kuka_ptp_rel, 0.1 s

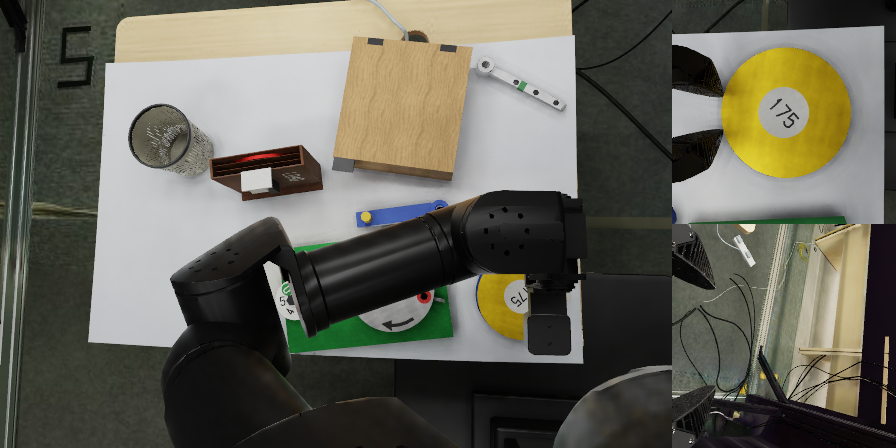R joints 8 -8 -19 -116 11 44 43, 486 -335 195, 79 22 -57, 27 -96 0, 92. L joints -24 39 -76 -105 -68 -17 -73, 199 82 12, 0 0 -100, -2 100 0, 32. Camera 147 216 865, 10 17 -98, 3 -99 -17

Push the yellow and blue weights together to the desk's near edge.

L: PTP_REL {A1 0.51, A2 0.28, A3 -0.18, A4 -0.62, A5 -0.41, A6 0.45, A7 -0.08}
L: GRIP(32.4)
